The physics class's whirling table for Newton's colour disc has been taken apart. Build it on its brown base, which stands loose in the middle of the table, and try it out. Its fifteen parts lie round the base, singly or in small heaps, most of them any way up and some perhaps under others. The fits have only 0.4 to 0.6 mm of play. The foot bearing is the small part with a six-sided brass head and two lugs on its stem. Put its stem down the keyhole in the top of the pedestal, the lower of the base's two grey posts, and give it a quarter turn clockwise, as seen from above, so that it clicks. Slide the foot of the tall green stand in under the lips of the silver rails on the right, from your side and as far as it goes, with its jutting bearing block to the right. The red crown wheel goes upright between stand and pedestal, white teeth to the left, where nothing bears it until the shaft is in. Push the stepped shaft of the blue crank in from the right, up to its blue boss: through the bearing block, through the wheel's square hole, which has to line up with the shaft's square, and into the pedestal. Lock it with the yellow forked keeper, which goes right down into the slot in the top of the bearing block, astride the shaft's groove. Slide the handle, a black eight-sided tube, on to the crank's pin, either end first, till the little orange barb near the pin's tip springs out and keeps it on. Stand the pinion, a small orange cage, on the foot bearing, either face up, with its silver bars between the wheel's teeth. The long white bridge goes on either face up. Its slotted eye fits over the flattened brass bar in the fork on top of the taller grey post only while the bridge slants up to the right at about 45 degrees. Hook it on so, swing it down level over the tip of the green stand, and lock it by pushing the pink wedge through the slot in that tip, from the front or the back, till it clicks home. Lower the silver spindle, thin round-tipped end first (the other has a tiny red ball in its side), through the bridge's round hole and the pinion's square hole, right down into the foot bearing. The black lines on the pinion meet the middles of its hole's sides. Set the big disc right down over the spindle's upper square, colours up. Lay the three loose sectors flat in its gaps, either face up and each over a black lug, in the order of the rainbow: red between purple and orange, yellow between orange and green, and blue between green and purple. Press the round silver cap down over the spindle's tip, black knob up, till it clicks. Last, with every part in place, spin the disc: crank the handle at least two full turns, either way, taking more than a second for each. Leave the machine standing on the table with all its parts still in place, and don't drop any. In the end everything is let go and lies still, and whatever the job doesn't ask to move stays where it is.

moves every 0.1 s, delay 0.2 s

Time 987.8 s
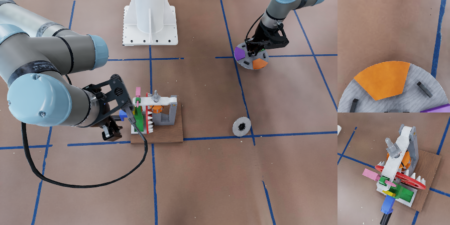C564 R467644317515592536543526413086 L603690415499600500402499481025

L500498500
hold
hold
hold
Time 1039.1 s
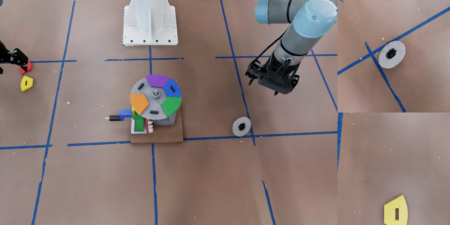C564 R358682377501600500401501486087 L588660349504600501411503546088

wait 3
R500512499
R500540498
R500567499
R500573500
R500559500
R500539501
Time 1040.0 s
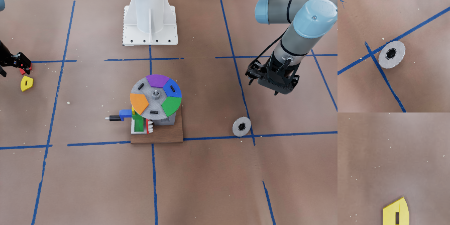C564 R358694377500600500401500486087 L588660349504600501411503546088

R500522500
R500511500
R500506500
R500503500
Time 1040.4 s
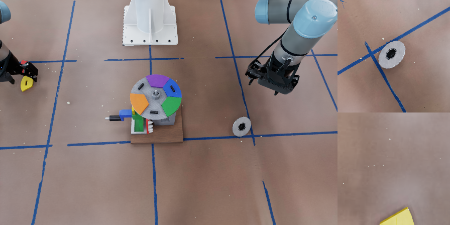C564 R358701378500600500401501486087 L588660349504600501411503546088

hold
hold
hold
hold
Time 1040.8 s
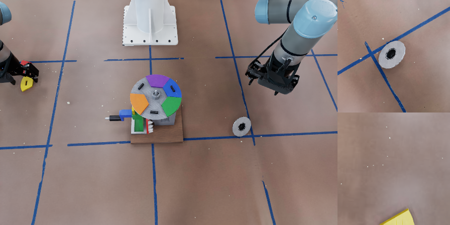C564 R358702378500600500401500486087 L588660349504600501411503546088

hold
R500499500500500500460
R500499500500500500460
R500499500500500500460
hold
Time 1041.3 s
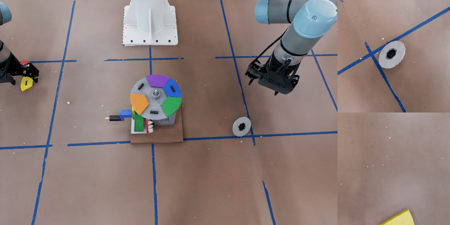C564 R358702378500600500401500486087 L588660349504600501411503546088

R500499500500500500460
R500500500500500500460
R499500500500500500460
R499500500500500500460
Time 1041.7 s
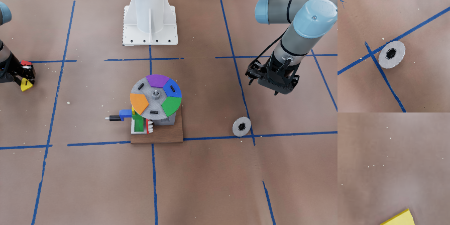C564 R358702378501600500401501486047 L588660349504600501411503546088

R499500500500500500460
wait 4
R500497500
R500495500
R500488500
R501481500
R500471500
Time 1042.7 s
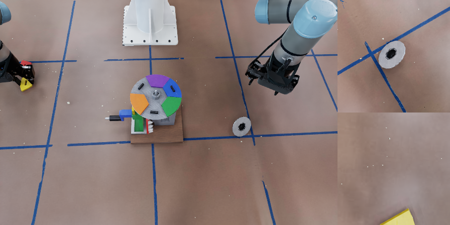C564 R358700378501600500401501486047 L588660349504600501411503546088

R500462500
R500468500
R500477500
R500486500
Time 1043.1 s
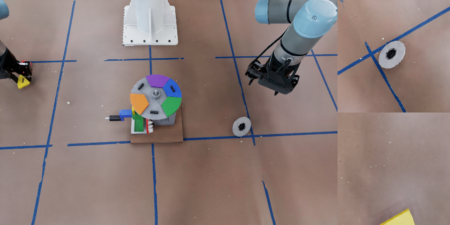C564 R358694377501600500401501486047 L588660349504600501411503546088

R500493500
R500496500
R501498500
hold
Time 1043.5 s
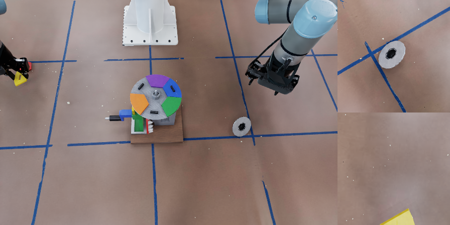C564 R358691377501600500401501486047 L588660349504600501411503546088

hold
hold
hold
R503501498
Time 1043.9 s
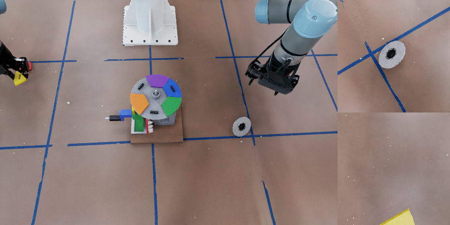C564 R358690378500600500401500486047 L588660349504600501411503546088

R512503491500496500490
R526504480500492500490
R543504466500487501490
R562502452500482501490
R580497440500477501490
R597488430500473501490
